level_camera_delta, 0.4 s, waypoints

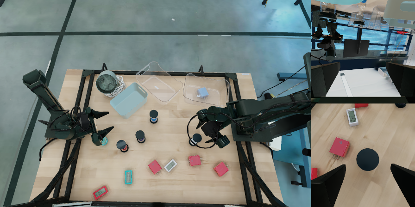R 235 801 200, -45 86 -24, -48 0 88, 73. L -214 760 256, 92 5 39, -39 14 91, 80. Camera 935, 1 91 41, 100 -1 0

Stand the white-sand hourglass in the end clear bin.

R480538490500500500501 L500500500
